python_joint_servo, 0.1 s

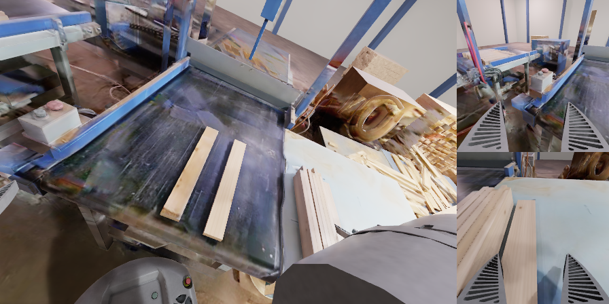R joints -114 -16 63 -90 42 -16 33, 78 -785 25, 65 -40 -64, -52 -86 1, 120. L joints 128 -3 -8 -164 -5 17 -7, 350 253 194, 93 -2 -38, -2 -100 0, 119. Base. Head -29 51. Camera 68 -4 613, 54 -48 -69, -35 -87 33
right.servo_j([-1.982, -0.274, 1.100, -1.564, 0.730, -0.281, 0.573])
right.gripper.move(0.120)
left.servo_j([2.242, -0.056, -0.145, -2.856, -0.089, 0.300, -0.121])
left.gripper.move(0.119)
base.move(0.000, 0.000, 0.000)
head.move(-0.500, 0.884)

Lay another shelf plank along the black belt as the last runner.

right.servo_j([-1.980, -0.269, 1.094, -1.569, 0.727, -0.282, 0.568])
head.move(-0.500, 0.881)
